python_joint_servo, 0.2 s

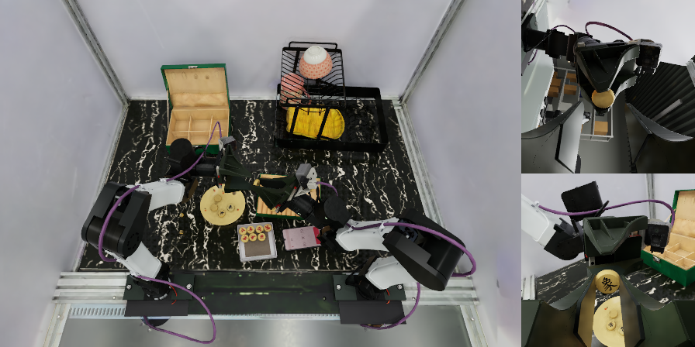R joints 49 81 19 81 -10 16, 221 11 240, 48 82 32, 88 -43 -21, 25. L joints -20 94 41 58 77 -108, 237 40 235, -10 -100 1, 23 -2 97, 44. Camera -163 -6 950, 51 1 -86, 0 -100 -1
right.servo_j([0.863, 1.408, 0.336, 1.412, -0.169, 0.286])
right.gripper.move(0.025)
left.servo_j([-0.344, 1.645, 0.709, 1.006, 1.335, -1.876])
left.gripper.move(0.044)

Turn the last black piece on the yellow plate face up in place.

right.servo_j([0.845, 1.336, 0.291, 1.386, -0.188, 0.295])
right.gripper.move(0.016)
left.servo_j([-0.204, 1.582, 0.811, 0.590, 1.427, -1.485])
left.gripper.move(0.045)
